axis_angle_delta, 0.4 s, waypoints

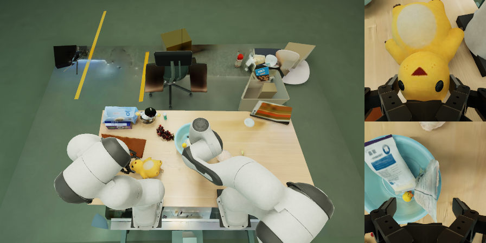R 268 -33 201, 7 0 -100, -100 2 -7, 85. L 195 328 77, -14 -58 -80, -97 24 0, 70. Camera -111 44 1237, 46 0 -89, -1 -100 0

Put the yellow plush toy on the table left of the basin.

right position: 0.1 1.1 -1.7; rotation: -0.09 0.44 -0.90 1.1; gripper: 8.5
left position: 0.3 0.1 -0.6; rotation: -0.56 0.61 -0.56 0.9; gripper: 3.0
